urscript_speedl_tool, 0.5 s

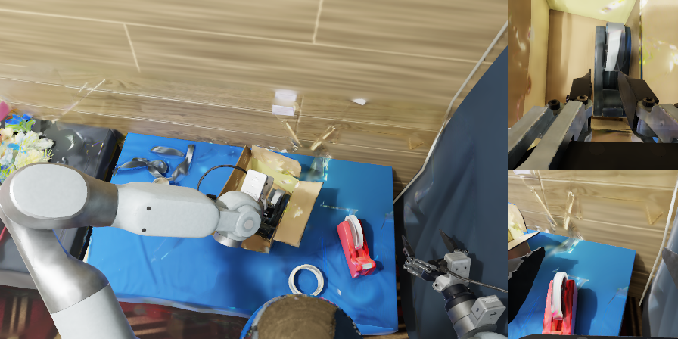R 418 928 333, -18 27 95, 98 3 18, 92. L 45 1015 448, 20 86 47, 92 0 -40, 23. Camera 1181, 2 88 47, 100 -2 0

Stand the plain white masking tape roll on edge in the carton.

speedl(in_tool([0.000, 0.000, 0.000, 0.00, 0.00, 0.00]), a=5) # right
rq_move(0) # right
speedl(in_tool([0.014, -0.219, -0.073, 0.19, 0.04, -0.22]), a=5) # left
rq_move(193) # left
